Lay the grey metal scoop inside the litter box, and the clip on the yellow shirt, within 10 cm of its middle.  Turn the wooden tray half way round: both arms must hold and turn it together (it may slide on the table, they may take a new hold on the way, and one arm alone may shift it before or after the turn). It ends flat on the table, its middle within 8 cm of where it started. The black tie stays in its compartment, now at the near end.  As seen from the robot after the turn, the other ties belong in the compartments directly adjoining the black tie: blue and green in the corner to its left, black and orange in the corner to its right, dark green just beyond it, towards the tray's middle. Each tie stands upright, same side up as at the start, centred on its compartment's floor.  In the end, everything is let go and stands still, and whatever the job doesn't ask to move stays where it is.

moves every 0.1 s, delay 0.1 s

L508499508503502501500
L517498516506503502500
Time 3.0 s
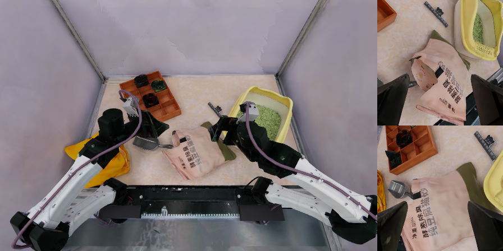C560 R527655337464539584589541519089 L462656344561535571575444463088

L535506530508508506500
L548512542510511509500
L557515552512513512500
L560508556516515512500
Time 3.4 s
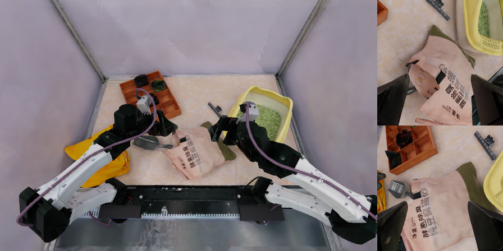C560 R527655337464539584589541519089 L473666350564544563576449459088

L560503556518516512495
L561500556518517512495
L560506554516517513494
L559514552514518515500
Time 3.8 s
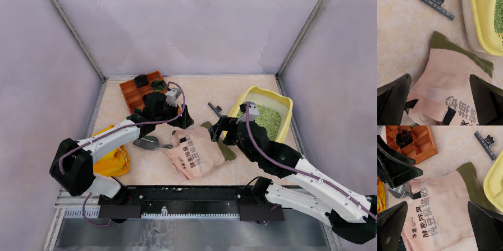C560 R527655337464539584589541519089 L491676365566551554574464444084

L558517550513518515500
L558519549512518516500
L556522546511519516500
L553527543511519516500
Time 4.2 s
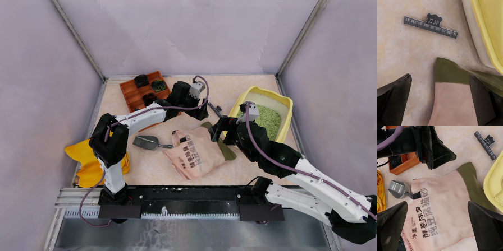C560 R527655337464539584589541519089 L511685382567557548568480429082

L543529535511517514495
L535529528511516511495
L523521517509513508500
L517510513508510504500
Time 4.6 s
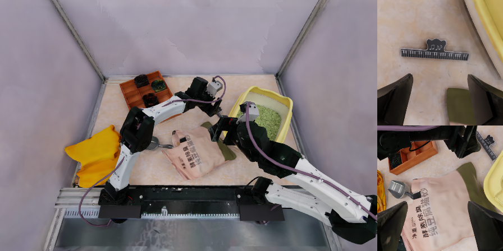C560 R527655337464539584589541519089 L525697394566561543558494419078

L510498507506507502500
L508490504505506499500
L507488502504504499500
L507489501503504498500
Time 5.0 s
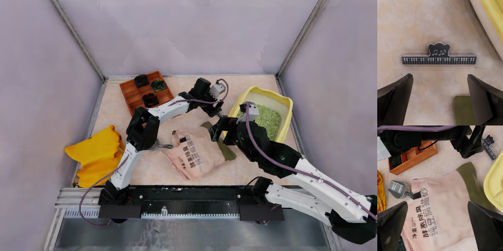C560 R527656337464539584589541519089 L526700396566563542554500416078

L507489501503503498500
L507489501502503498500
L507490501502503498500
L506492500501502498500
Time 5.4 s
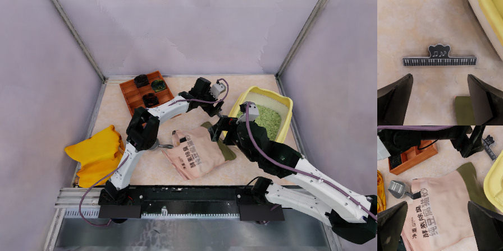C560 R527656337464539584589541519089 L527699396567561542553501415078

L503499498
L500504498
L499504499
L499504500
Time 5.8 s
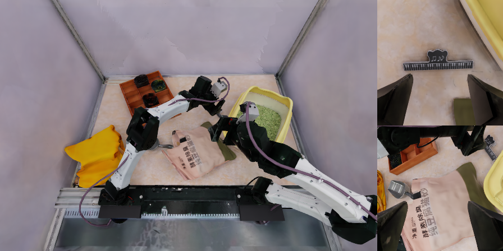C560 R527656337464539584589541519089 L528697396569560541551501414078

L498504500
L498504500
L499503500
L499502500
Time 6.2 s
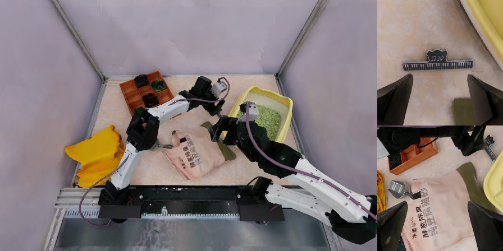C560 R527656337464539584589541519089 L528697396568560541551501414078

L499502500
L499502500
L499502500
L499502500
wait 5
L507507505500499500495
L515511511500498500495
L526516521502497498490
L534514527504496496493
L527512521505496495495
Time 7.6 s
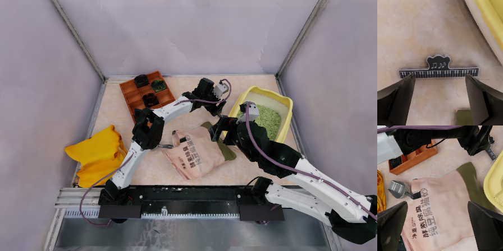C560 R527656337464539584589541519089 L533704400568560541552500414069

L517510514504497495500
L506507507503497497500
L504504507504497497500
L502505505503498498500
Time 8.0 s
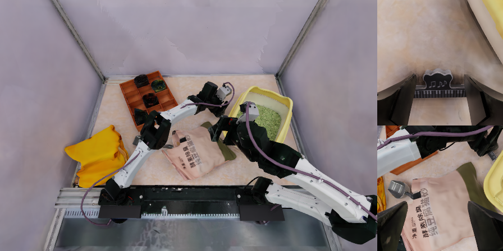C560 R527656337464539584589541519089 L537711402569559543553500415067

L501507503501498499500
L501502504
L501500503
L501499503
